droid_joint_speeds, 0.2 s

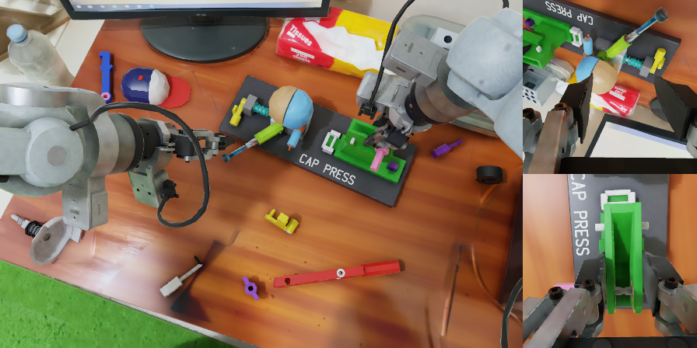R joints 49 74 -110 68 73 -23 -46, 582 -65 104, 2 26 -96, 99 -11 -1, 24. L joints 100 48 -42 -122 24 4 6, 474 155 172, 50 -38 -77, 6 91 -41, 50. Camera 240 4 842, 29 10 -95, 32 -95 0

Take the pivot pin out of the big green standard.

[0.00, 0.00, 0.00, 0.00, 0.00, 0.00, 0.00, 1.00, 0.44, 0.07, -0.39, 0.00, -0.15, 0.43, 0.01, 0.46]
